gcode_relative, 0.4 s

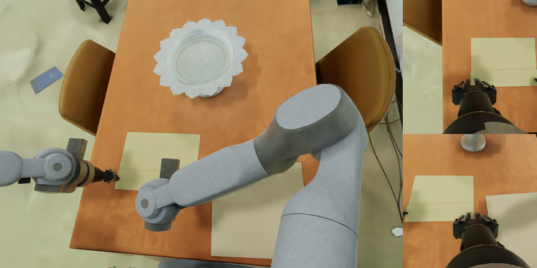R 311 14 19, 30 -1 -95, -4 -100 0, 20. L 320 284 21, 14 0 -99, -2 -100 0, 19. Camera 159 -186 849, 36 20 -91, 8 -98 -18

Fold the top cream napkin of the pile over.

T1 G91 G1 X0.1 Y-0.1 Z-6.9 A0.0 B0.0 C0.0 S20.3
T2 G91 G1 X-0.2 Y0.4 Z-6.9 A0.0 B0.0 C0.0 S19.9
